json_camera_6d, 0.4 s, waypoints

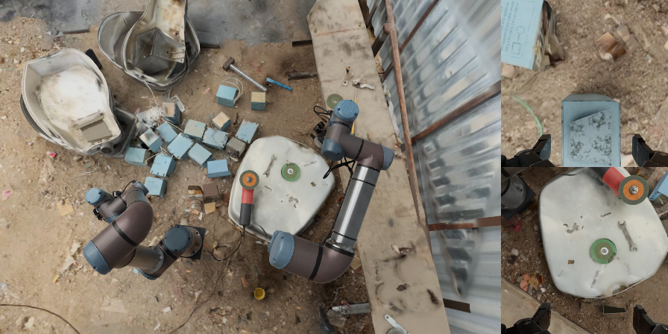R 314 -90 1277, 0 31 95, -61 -75 24, 88. L -685 220 1622, 0 30 95, 7 95 -30, 87. Camera 1615, 0 -30 -95
{"right": {"position": [0.314, -0.090, 1.277], "rotation": [-0.792, 0.582, -0.185, -0.611, -0.753, 0.245], "gripper": 0.088}, "left": {"position": [-0.685, 0.220, 1.622], "rotation": [0.997, -0.068, 0.024, 0.072, 0.951, -0.300], "gripper": 0.087}}

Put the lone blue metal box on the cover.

{"right": {"position": [0.314, -0.090, 1.277], "rotation": [-0.792, 0.582, -0.185, -0.611, -0.754, 0.243], "gripper": 0.087}, "left": {"position": [-0.685, 0.234, 1.665], "rotation": [0.997, -0.077, 0.025, 0.081, 0.950, -0.302], "gripper": 0.088}}
